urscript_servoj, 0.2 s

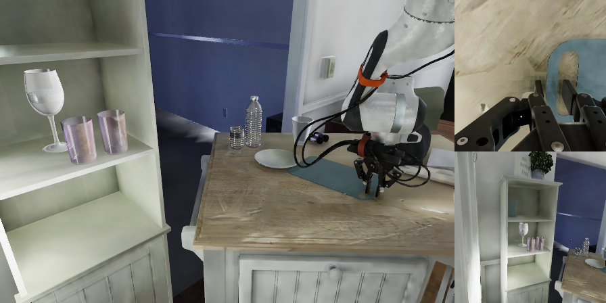R joints -32 18 -21 -136 15 153 27, 292 -412 14, -1 0 -100, 100 -3 -1, 27. Camera 87 479 496, 61 -68 -40, -74 -67 0
servoj([-0.5540, 0.3205, -0.3679, -2.3731, 0.2659, 2.6747, 0.4632])
rq_move(178)

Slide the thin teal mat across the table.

servoj([-0.5606, 0.3341, -0.3604, -2.3703, 0.2773, 2.6854, 0.4523])
rq_move(179)
